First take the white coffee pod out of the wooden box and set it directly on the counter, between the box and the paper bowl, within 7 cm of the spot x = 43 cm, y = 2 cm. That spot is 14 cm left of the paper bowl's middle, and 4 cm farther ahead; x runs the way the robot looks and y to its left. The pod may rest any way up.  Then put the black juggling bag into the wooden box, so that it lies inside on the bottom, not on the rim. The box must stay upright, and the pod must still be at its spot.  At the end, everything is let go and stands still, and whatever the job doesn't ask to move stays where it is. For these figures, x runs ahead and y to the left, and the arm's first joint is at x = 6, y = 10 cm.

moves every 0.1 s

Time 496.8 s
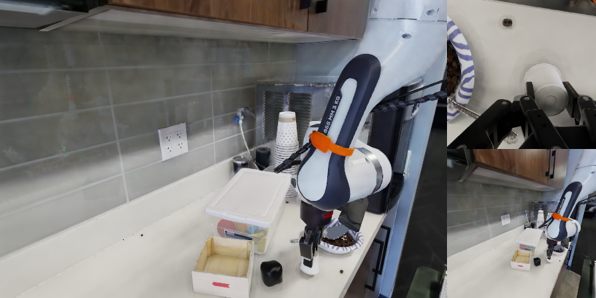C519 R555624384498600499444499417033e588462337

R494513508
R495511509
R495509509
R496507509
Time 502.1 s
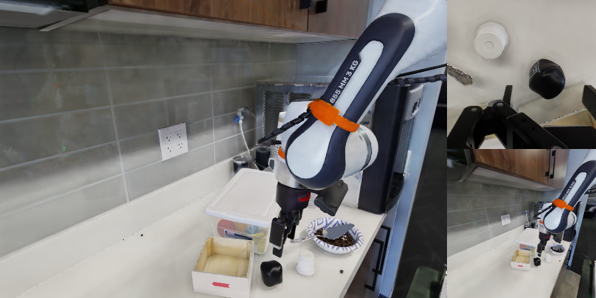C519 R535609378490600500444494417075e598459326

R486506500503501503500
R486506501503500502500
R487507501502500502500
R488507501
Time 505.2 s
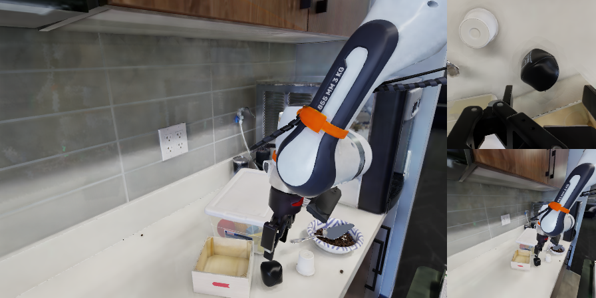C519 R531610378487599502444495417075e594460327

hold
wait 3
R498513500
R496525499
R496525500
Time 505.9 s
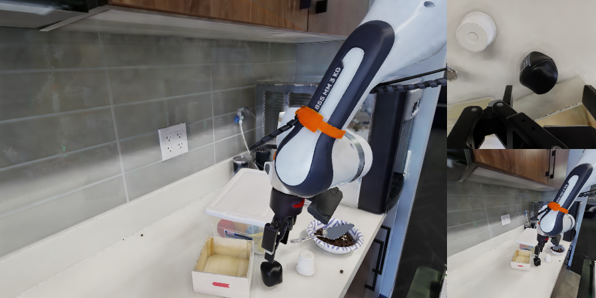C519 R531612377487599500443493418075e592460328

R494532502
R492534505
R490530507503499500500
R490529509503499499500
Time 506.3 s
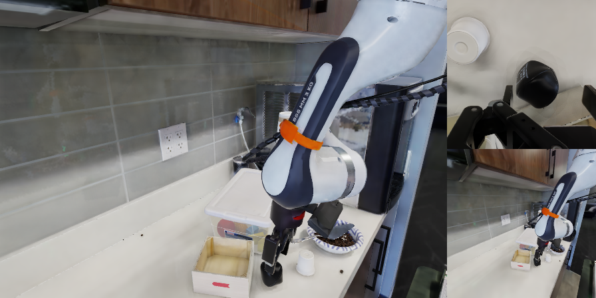C519 R531618375487599500444492418075e585462331

R491527510503499499500
R493524511503499499500
R495522512
R496520512
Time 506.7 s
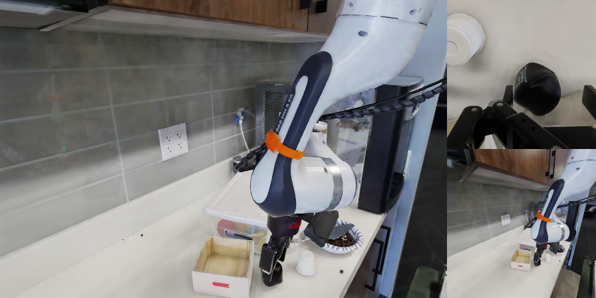C519 R529623375487599500444492417075e579464334

R496520511
R497516510
R497517510
R497517510
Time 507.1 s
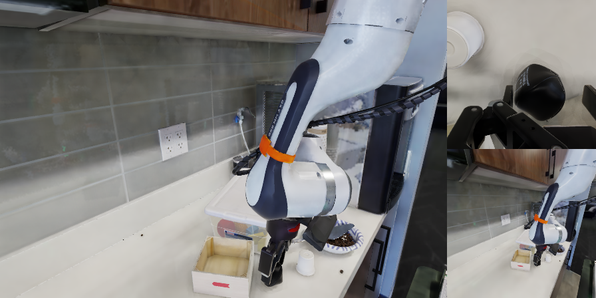C519 R529625376487599500445492417075e576466336

R497515509
R498514509
R498511509
R499510508
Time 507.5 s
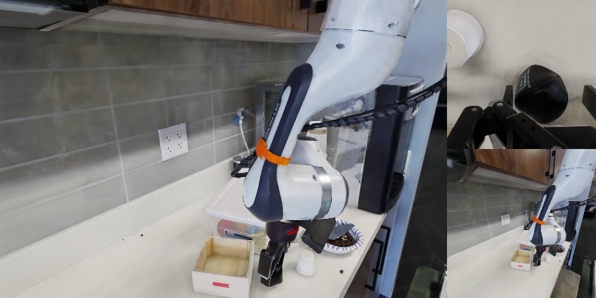C519 R529627376487599500445492417075e575467338

R499509508
R499508508
R499508507
R499507505
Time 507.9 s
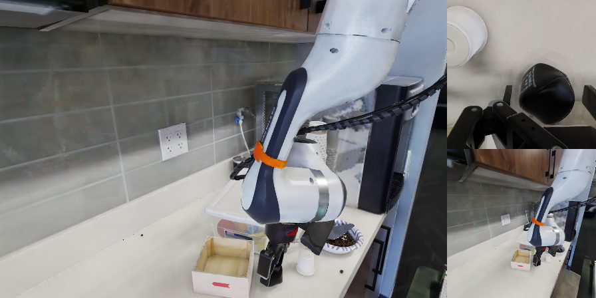C519 R529628377487599502445494417075e573468339

R499504502
hold
hold
R500497499
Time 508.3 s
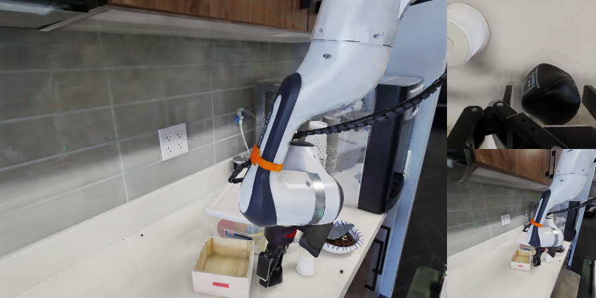C519 R528630378488599502444495417075e571469340

R500497499
R500497499
R500497499
R500497499
R500497499
R500497499
R500498499
R501498499
R501499498
R502500498
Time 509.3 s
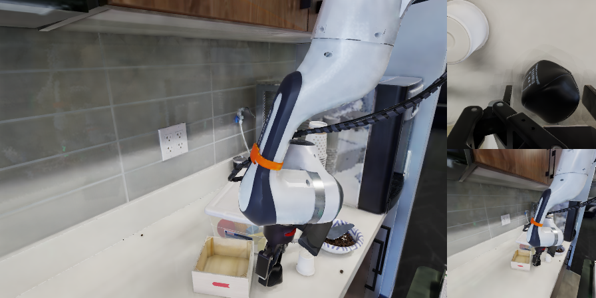C519 R528629378487599502444495417075e572469340

R502500498
R502500498
R502500498
R501500498
hold
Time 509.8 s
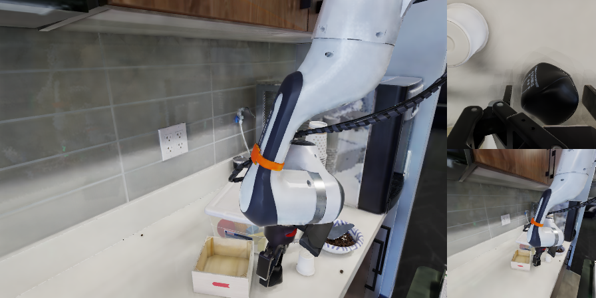C519 R528629378488599502445495417075e572469339

hold
hold
hold
R500500500500501500460
R500500500500501500460
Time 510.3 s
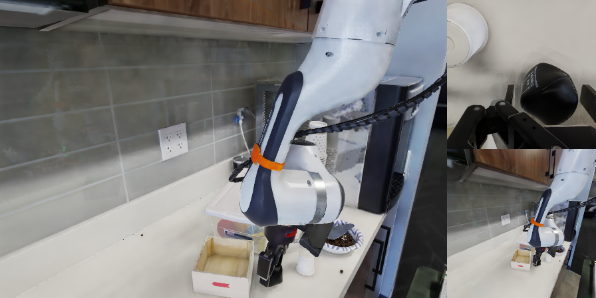C519 R528629378488599502445495417067e572469339

R500500500500501500460
R500500500500501500460
R500500500500501500460
R500500500500500500460
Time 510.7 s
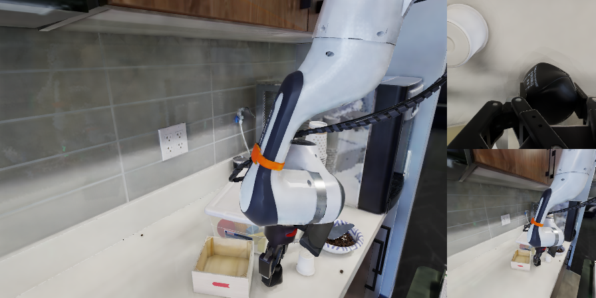C519 R528629378487599502444495417047e572468339

R500500500500500500460
R500500500500500500460
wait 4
R500488500
R500475500
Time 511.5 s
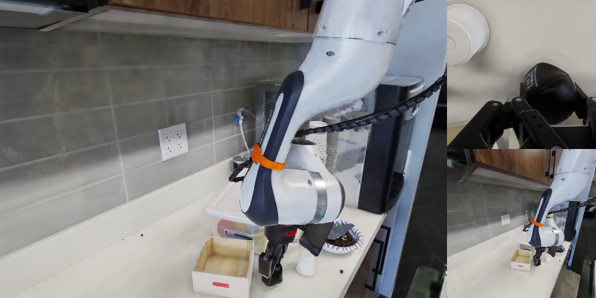C519 R528628378488599503444495417047e574468338

R497453500499501500490
R495436497
R485438497498508499490
R477446498497514498490
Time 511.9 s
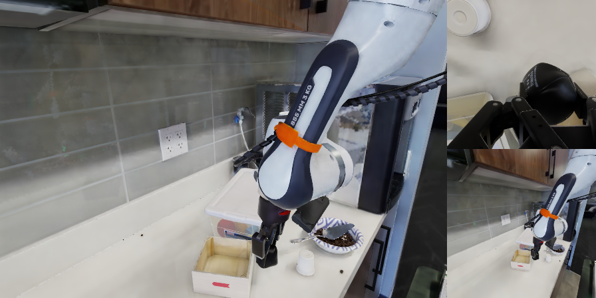C519 R525614379489599503441495419047e584462331

R477462501498515497490
R469481506498516496490
R463494512498516494490
R466502513498513494490
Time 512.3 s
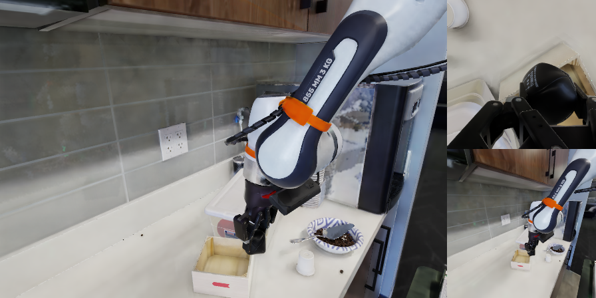C519 R517605378490600502428494431047e590460328

R465507514498511494490
R468510514499510494490
R472510513499508494490
R474509512499507494490
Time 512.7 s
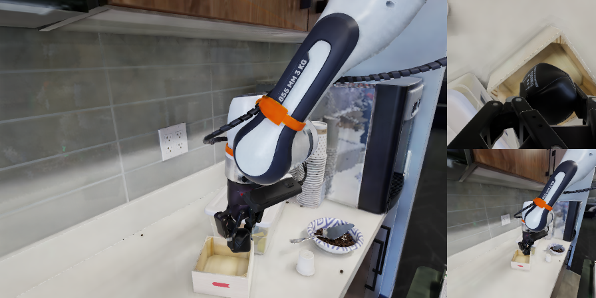C519 R509606380493600501421495439047e584462330

R478509512499506495490
R481508511499505495490
R484508510500504495490
R485507509500503496490
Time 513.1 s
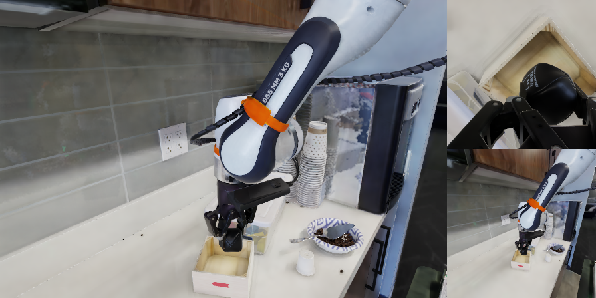C519 R504606381495600500417496444047e580463331

R485507509500503496490
R486507509500503496490
R487507509500502496490
R490507508500501496490
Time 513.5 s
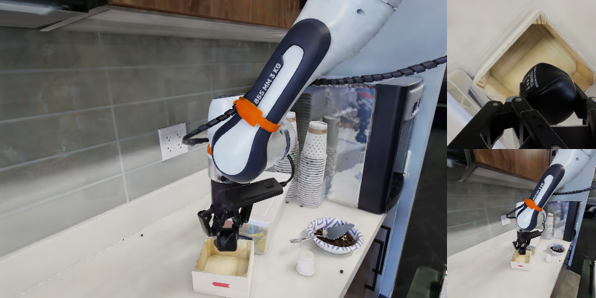C519 R502606382496600500415497447047e578464332

R493507507500500496490
R495506507500499497490
R496506507500499497490
R496506506500499497490
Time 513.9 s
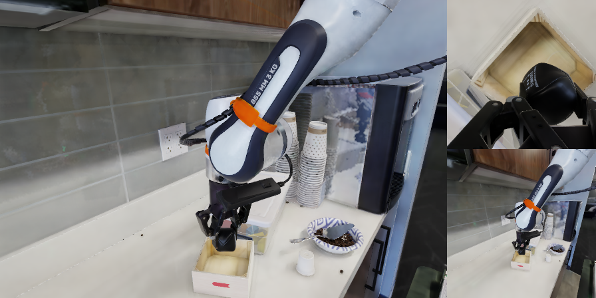C519 R501606382497600500415497448046e577465332

R497506506500499497490
R497506506
R498505505
R499503504
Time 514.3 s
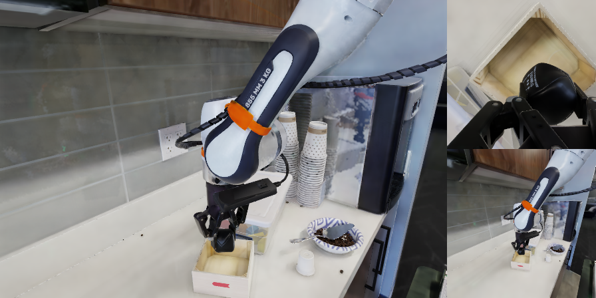C519 R500608383499600500415499447046e574466333

R500501502
hold
R502498500
R502498500
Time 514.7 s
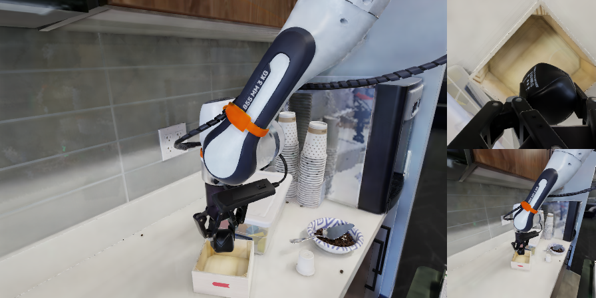C519 R500608384500600500415500447046e574466334

R501498499
R501498499
R501498498
R501498499
R501498499
R501498499
R501498499
R501498499
R502499499
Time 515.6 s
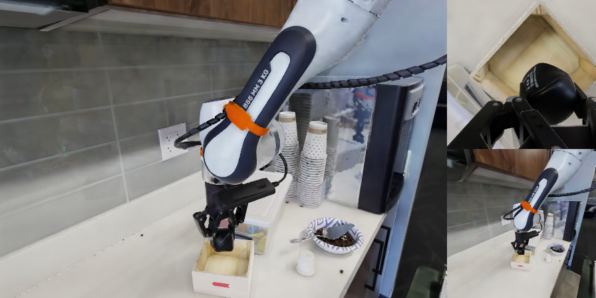C519 R500608384499600500415499447046e574466334

R502499499
R502500499
R502500499
R502501499
hold
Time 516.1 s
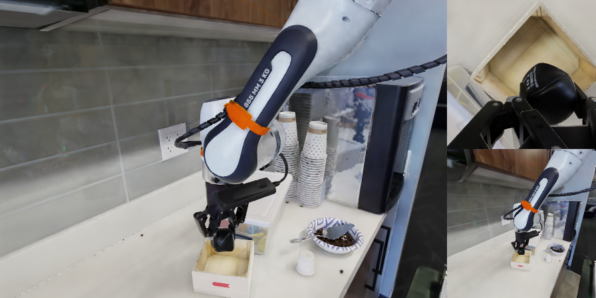C519 R500608384499600500415499447046e574466334

hold
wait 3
R499513501
R500525500
R499525501
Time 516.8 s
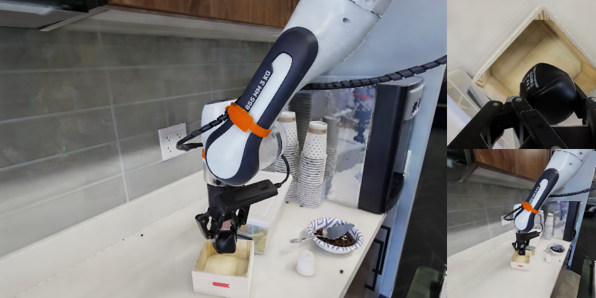C519 R501610383500600499415500447046e574466334

R496532502
R494534503
R493529503
R493528503
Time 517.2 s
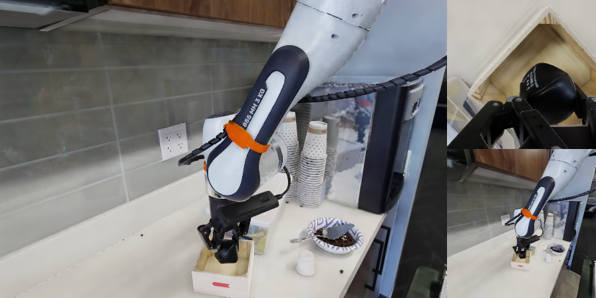C519 R502616383501600500415501448046e570469336

R493525504
R492523504
R492521505
R492520505
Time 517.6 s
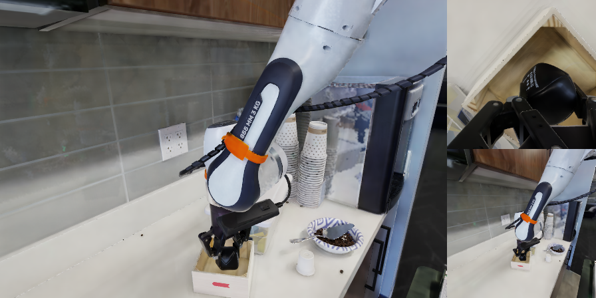C519 R502621382501600500415501448046e567470337

R491519505
R491516505
R491516505
R490516506
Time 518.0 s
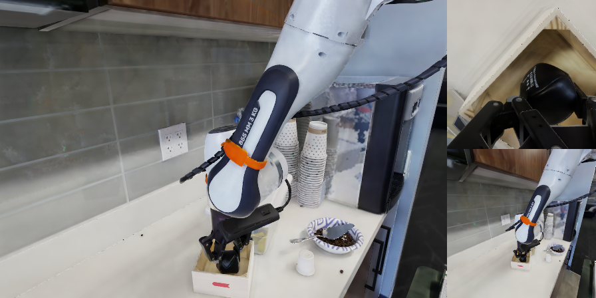C519 R503623382501600500415501448046e565472338

R490515506
R490513506
R490511506
R490509506
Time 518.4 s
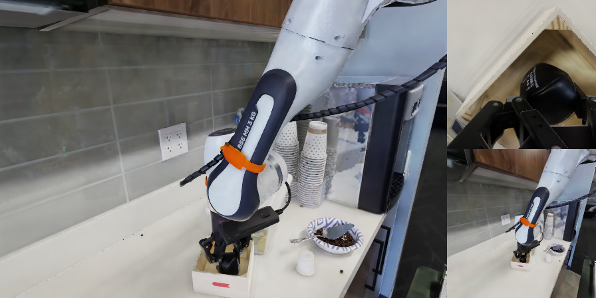C519 R502625382501600500415500448046e564473338

R491509506
R492508505
R495507504
R497504502
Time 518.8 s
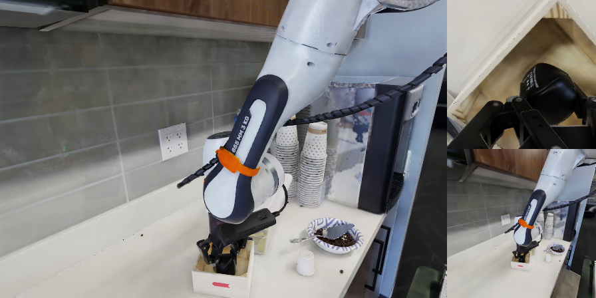C519 R500627383499600500415499447046e562474339

hold
hold
hold
hold
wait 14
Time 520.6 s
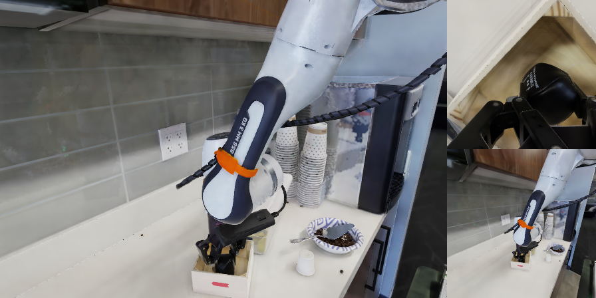C519 R500627384499600500415499447046e561475340

R501499499500500500523
R501499499500500500523
R501499499500500500523
R501499499500500500516
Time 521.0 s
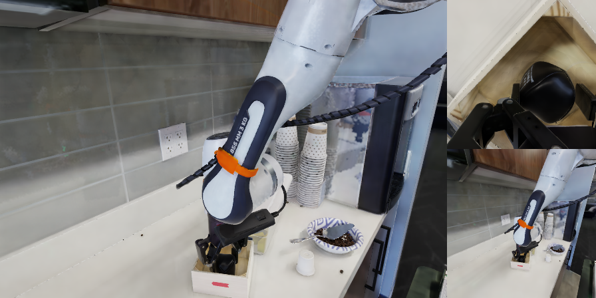C519 R500627384499600500415499447065e561474340

R501499499500500500508
hold
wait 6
R500488501
R500476501
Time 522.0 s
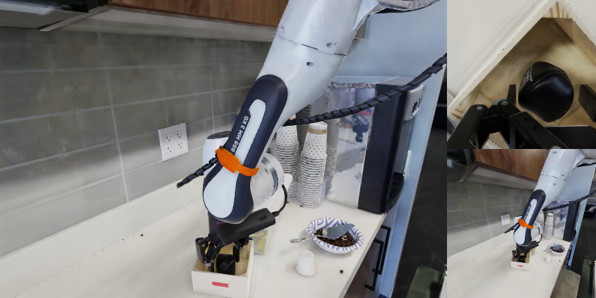C519 R500626384499600500415499447069e563473339

R501456500
R505440498
R512433493
R518433487
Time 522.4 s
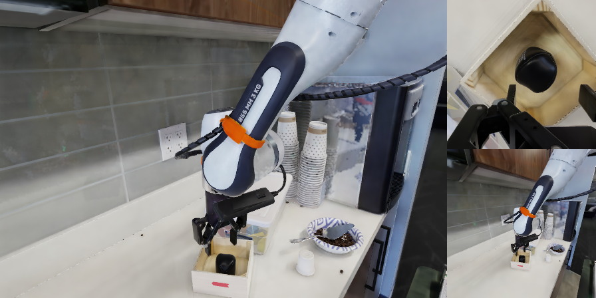C519 R499611384497600500416498446069e572468335

R523443482
R526453479
R522471483
R516485489
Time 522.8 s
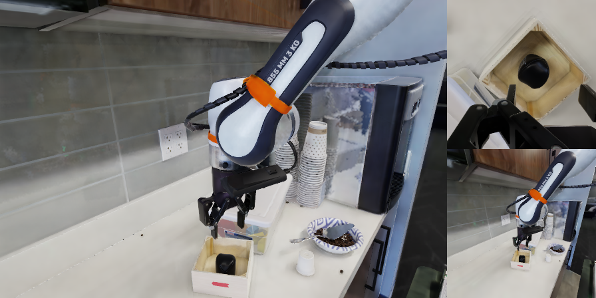C519 R504597379497600500416497446069e585461329

R510495495500501497500
R506500498500501497500
R504501500500502497500
R503501500500502497500
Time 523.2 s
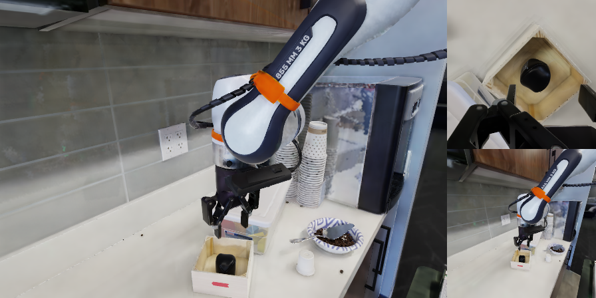C519 R505597378497600500416498446069e587461328

hold
hold
R499499502
R498499502
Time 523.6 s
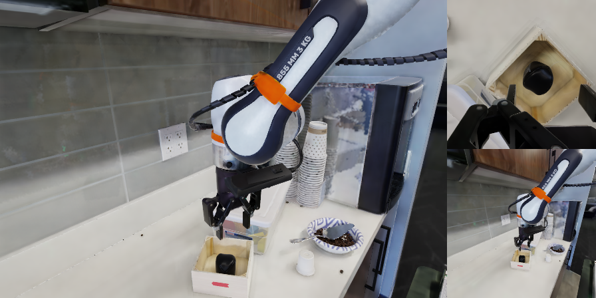C519 R506597378499600500415499447069e587461328

R497499502
R497499502
R498500501
hold
